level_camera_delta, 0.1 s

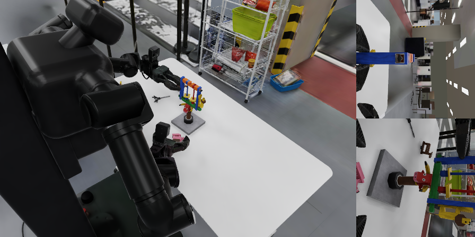R 6 847 805, 36 31 88, 93 0 -38, 94. L 21 730 985, 70 5 -71, -71 1 -70, 18. Camera 924, 1 69 73, 100 -1 0

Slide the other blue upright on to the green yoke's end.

R500500500 L504500496500500500482
